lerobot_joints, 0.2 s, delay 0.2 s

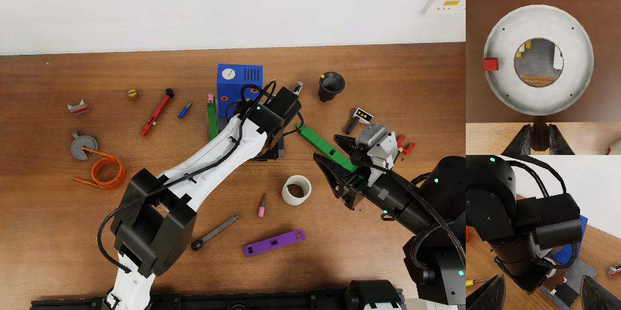R joints -1 41 46 -23 -38 -13, 262 -144 319, 75 61 -28, 63 -77 1, 51. L joints -42 124 103 -61 -9 -40, 356 -31 93, 22 2 -98, -1 -100 -2, 16. Camera 70 30 787, 37 -2 -93, -3 -100 1
{"right_j1.pos": -1.3, "right_j2.pos": 41.3, "right_j3.pos": 45.9, "right_j4.pos": -23.5, "right_j5.pos": -38.0, "right_j6.pos": -12.8, "right_grip.pos": 51, "left_j1.pos": -42.1, "left_j2.pos": 123.8, "left_j3.pos": 103.3, "left_j4.pos": -61.3, "left_j5.pos": -9.3, "left_j6.pos": -40.0, "left_grip.pos": 16}

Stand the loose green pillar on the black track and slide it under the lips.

{"right_j1.pos": -2.1, "right_j2.pos": 42.2, "right_j3.pos": 45.3, "right_j4.pos": -22.9, "right_j5.pos": -39.9, "right_j6.pos": -13.2, "right_grip.pos": 51, "left_j1.pos": -39.3, "left_j2.pos": 124.7, "left_j3.pos": 108.4, "left_j4.pos": -63.8, "left_j5.pos": -7.8, "left_j6.pos": -33.2, "left_grip.pos": 0}
